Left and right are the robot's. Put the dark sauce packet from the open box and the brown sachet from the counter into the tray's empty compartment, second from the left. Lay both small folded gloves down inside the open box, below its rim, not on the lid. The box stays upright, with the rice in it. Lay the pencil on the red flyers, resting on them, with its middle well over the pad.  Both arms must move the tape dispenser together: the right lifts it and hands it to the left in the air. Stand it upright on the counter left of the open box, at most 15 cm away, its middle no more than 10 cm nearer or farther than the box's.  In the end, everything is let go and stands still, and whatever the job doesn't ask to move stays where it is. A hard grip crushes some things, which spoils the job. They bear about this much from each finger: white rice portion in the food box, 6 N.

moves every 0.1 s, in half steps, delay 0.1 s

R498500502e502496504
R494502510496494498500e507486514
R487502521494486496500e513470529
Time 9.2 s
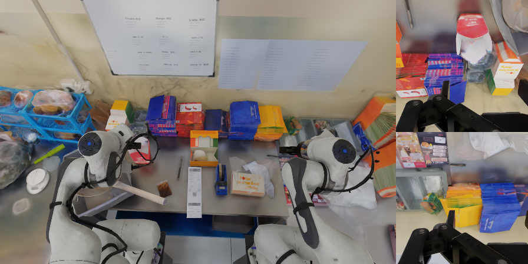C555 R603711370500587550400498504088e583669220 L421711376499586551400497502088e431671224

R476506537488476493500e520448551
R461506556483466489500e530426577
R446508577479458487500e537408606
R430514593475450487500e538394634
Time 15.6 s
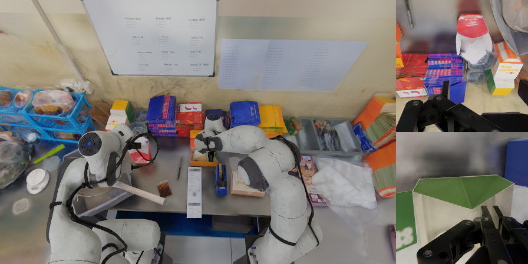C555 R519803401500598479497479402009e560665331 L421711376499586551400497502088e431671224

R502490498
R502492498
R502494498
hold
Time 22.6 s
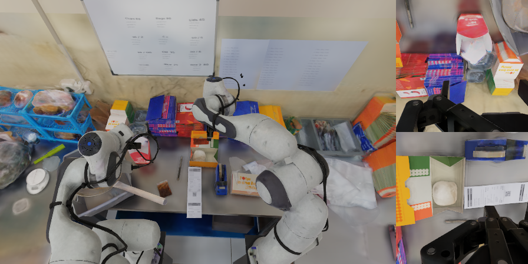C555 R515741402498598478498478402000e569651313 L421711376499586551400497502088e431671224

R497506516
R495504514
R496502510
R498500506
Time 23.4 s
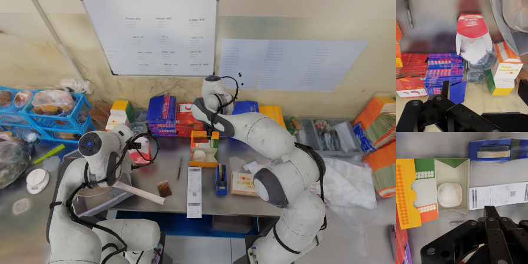C555 R514742405499598479495479402000e568652314 L421711376499586551400497502088e431671224

R500498494
R500498494
R500498496
R502498496
R502498496
R502498496
R510498508500504500500e502500502
R538502536502516500500e509504514
R580506582504532502500e519510531
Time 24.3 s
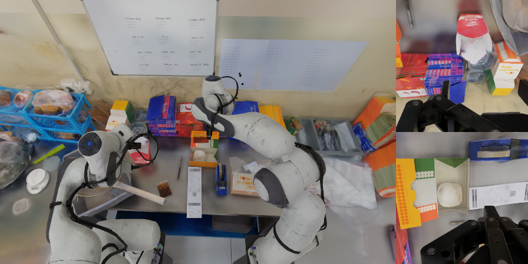C555 R515742405499598479494479402000e569652315 L421711376499586551400497502088e431671224

R634512632508552504500e532520551
R690520677512570505500e545530572
R647522643510554504500e535530564
R681530656510564506500e545538574
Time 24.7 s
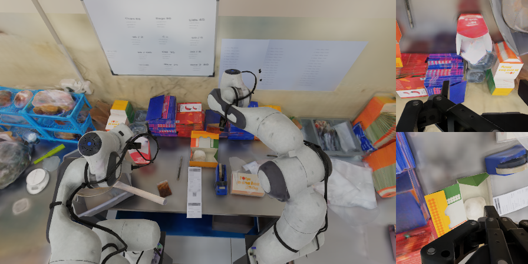C555 R541742424493599485467483407000e575653320 L421711376499586551400497502088e431671224

R722534664514578505500e562546581
R668528630512564505500e549540566
R732530631512574507500e571546569
R786532621514586507500e591554566
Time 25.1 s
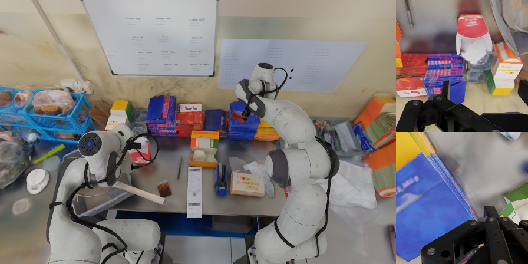C555 R574745442490599493437489423000e585658328 L421711376499586551400497502088e431671224

R715524596514568507500e573544553
R766530582516574509500e592552548
R797532560518582509500e604556539
R718526548514564507500e580548532
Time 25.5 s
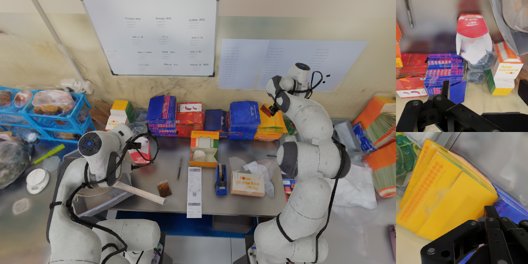C555 R618748452490599505412493453000e598663333 L421711376499586551400497502088e431671224

R749528526516566507500e591552526
R753528510516568507500e593554518
R758526496518570505500e595554512
R734524485516560505500e586552506
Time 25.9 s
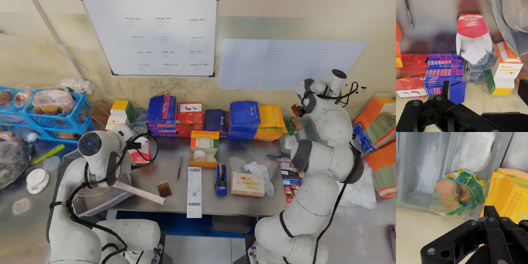C555 R660751450493599513401495486000e611668334 L421711376499586551400497502088e431671224

R664522492514544505500e564542507
R581516512510526506500e535532510
R517510531508512504500
R488506539508504504500
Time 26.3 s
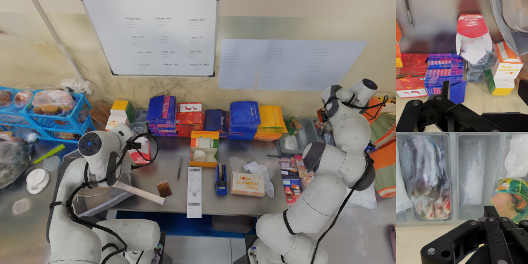C555 R682753444495598518400494504000e620672333 L421711376499586551400497502088e431671224

R484504537506502504500
R491506530506502502500
R497508526506502502500
R499510522
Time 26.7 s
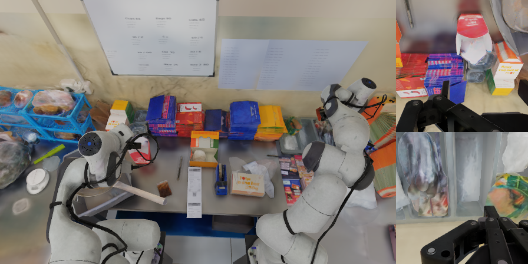C555 R680753447494598519400493504000e620672334 L421711376499586551400497502088e431671224

R501510514
R504506506
R504500502
R502496498
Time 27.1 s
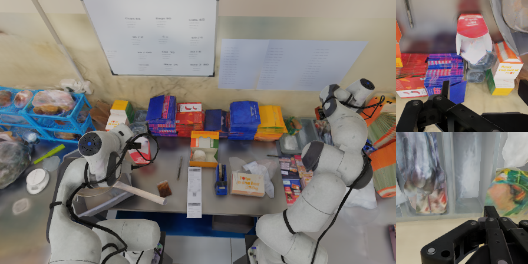C555 R680755449494598521400492505000e620674335 L421711376499586551400497502088e431671224

R500496498
R500498496
R498498496
R498498496
R498498496
R498498496
R498498496
R498498496
R498524496
R496548496
R496576496
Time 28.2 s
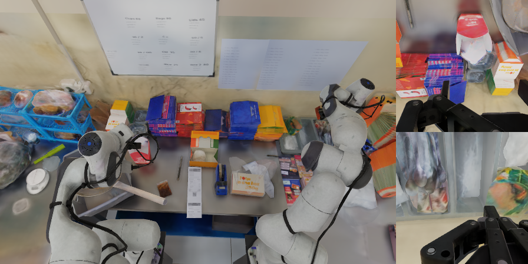C555 R680755449494598521400493505001e620674335 L421711376499586551400497502088e431671224

R496600498
R496596500
R494598502
R494596502500496500499
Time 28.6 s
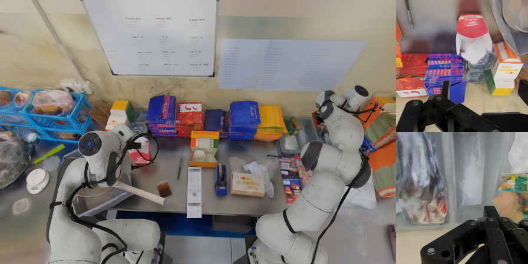C555 R680768449494598520400493505001e621677337 L421711376499586551400497502088e431671224

R494584502
R494588502
R494592504
R492584504
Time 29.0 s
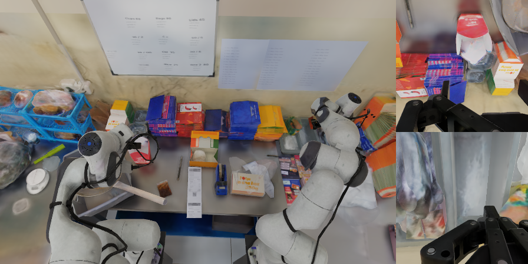C555 R680781448494598519400493504001e622681340 L421711376499586551400497502088e431671224

R492586504
R490586504
R490564504
R490562504504496500499
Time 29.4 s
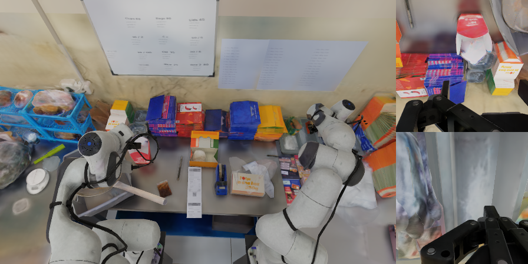C555 R680793448494598519400493504001e623686342 L421711376499586551400497502088e431671224

R492556504
R490546504
R490544504
R490540504
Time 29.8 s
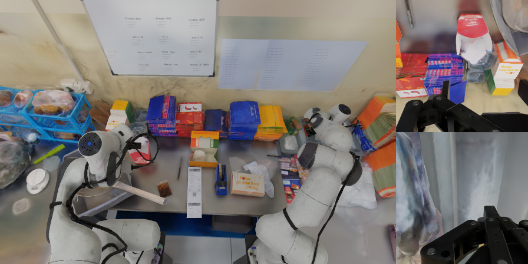C555 R680799448495598519400494503001e624689343 L421711376499586551400497502088e431671224

R490538504
R490534506
R490530506
R492528506
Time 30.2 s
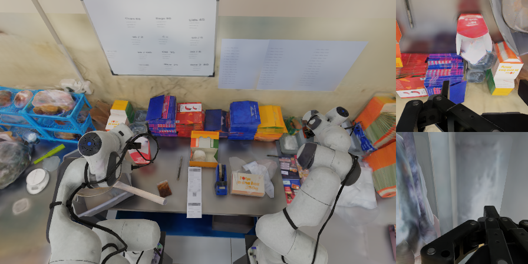C555 R680803448495598519400494503001e624691344 L421711376499586551400497502088e431671224

R492528508
R492528508
R492522508
R492516508
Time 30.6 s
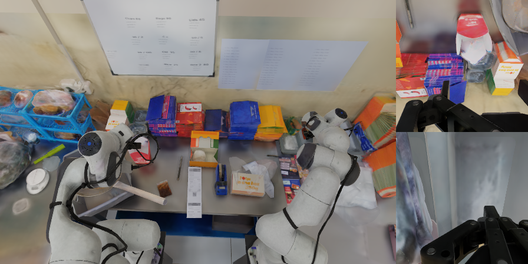C555 R680806448495598519400494503001e625692345 L421711376499586551400497502088e431671224

R492512510
R492508510
R492508510
R494508510
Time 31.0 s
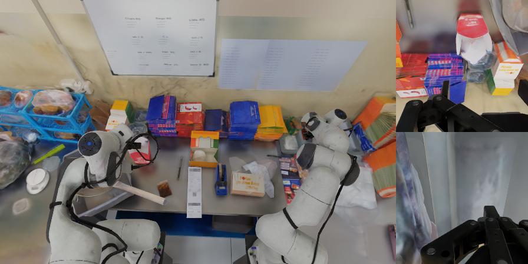C555 R679807448495598519400494503001e625693345 L421711376499586551400497502088e431671224

R494508508
R498506504
R502502502
R504500500
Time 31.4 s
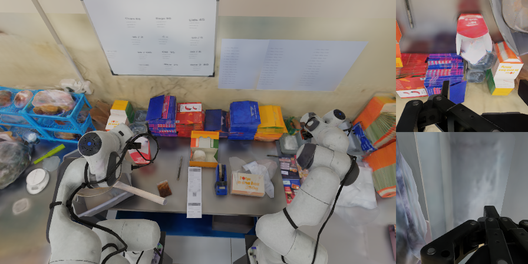C555 R678808449494598520400493502001e625693345 L421711376499586551400497502088e431671224

R504498500
hold
hold
hold
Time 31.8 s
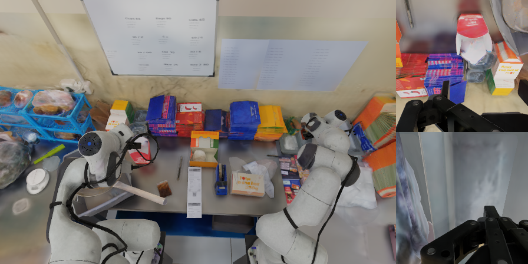C555 R679808449494598521400493502001e626693345 L421711376499586551400497502088e431671224

hold
hold
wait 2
R500500500498500500517
R500500500498500500517
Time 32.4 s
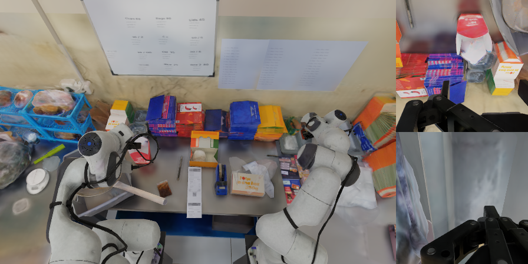C555 R679808449494598521400493502007e626693345 L421711376499586551400497502088e431671224

R500500500498500500517
R498502498498500500505
R498502496
hold
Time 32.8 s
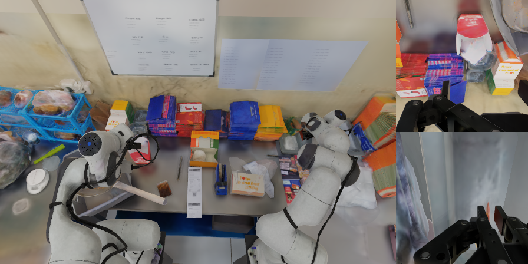C555 R679808449494598521400493502017e626693345 L421711376499586551400497502088e431671224

hold
hold
hold
hold
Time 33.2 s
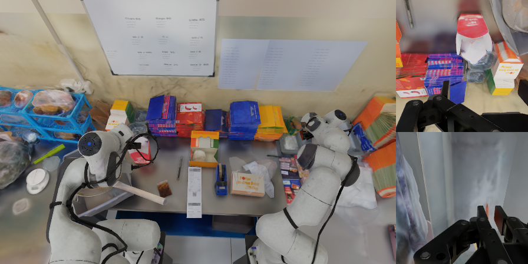C555 R678808449493598521400493502017e626693344 L421711376499586551400497502088e431671224

hold
R502476500
R502452498
R498410494
R489372488
R463382470492502498507
R438408451488504497507
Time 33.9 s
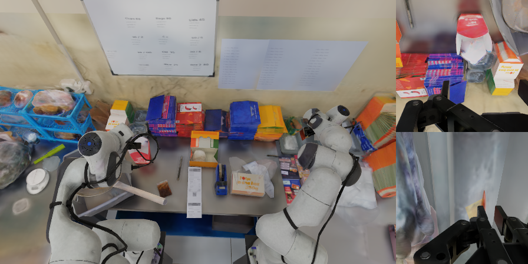C555 R678795451493597522400493501018e623688343 L421711376499586551400497502088e431671224

R419444436484504495506
R410480424482504493516
R412498420482504491515
R437502431486504491516
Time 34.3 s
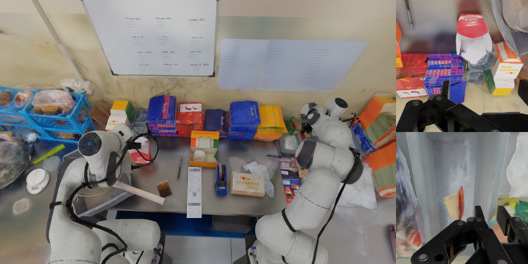C555 R666789446493599515400493502034e617679341 L421711376499586551400497502088e431671224

R449500436490504490522
R459498444492504490516
R464498448492502490516
R466496454494502490507
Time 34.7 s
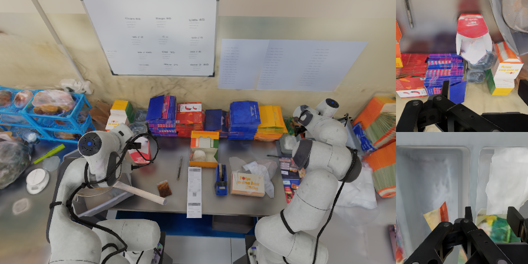C555 R659790441495599509400495502056e613674339 L421711376499586551400497502088e431671224

R474494461496502492500
R478492463496504492510
R482492465498504492510
R484492467498502492509
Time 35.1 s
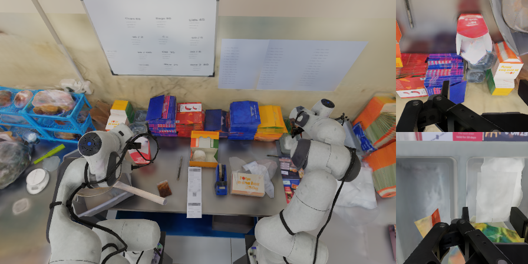C555 R655790439496600507400496503065e611672339 L421711376499586551400497502088e431671224

R482494467498502492500
R482494467498502492500
R483494469498502492500
R489492470498502492500
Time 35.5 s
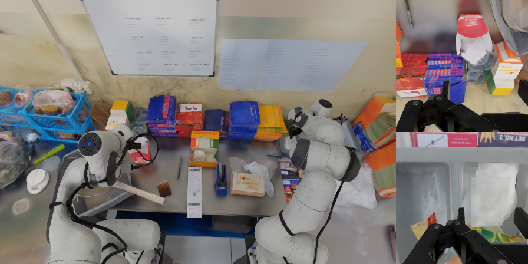C555 R653791437496600505400496502066e610671338 L421711376499586551400497502088e431671224

R493492474500502492500
R497490476500502492500
R499492478500502494500
R499492478500502494500
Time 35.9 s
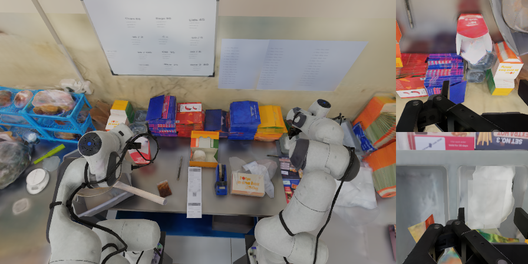C555 R652791437497600504400497502066e609671338 L421711376499586551400497502088e431671224

R499492478500502494500
R497494478
R493498480
R493502484
